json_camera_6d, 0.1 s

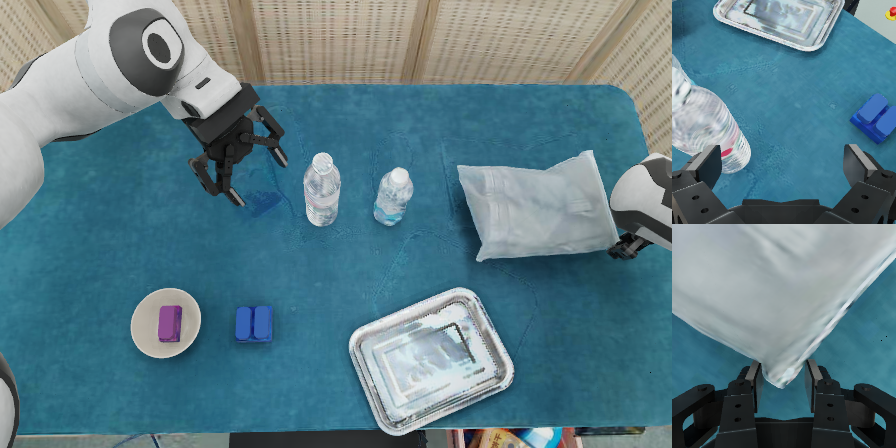R 513 37 849, -2 39 92, 74 -61 28, 30. L -117 -66 742, 44 67 60, -68 69 -27, 85. Camera 877, 1 -36 -93
{"right": {"position": [0.513, 0.037, 0.849], "rotation": [-0.670, -0.688, 0.277, 0.742, -0.611, 0.277], "gripper": 0.030}, "left": {"position": [-0.117, -0.066, 0.742], "rotation": [0.591, 0.285, -0.754, -0.676, 0.686, -0.270], "gripper": 0.085}}

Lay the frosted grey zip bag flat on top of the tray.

{"right": {"position": [0.507, 0.069, 0.817], "rotation": [-0.744, -0.626, 0.234, 0.668, -0.692, 0.274], "gripper": 0.000}, "left": {"position": [-0.117, -0.066, 0.743], "rotation": [0.591, 0.285, -0.755, -0.676, 0.685, -0.270], "gripper": 0.085}}
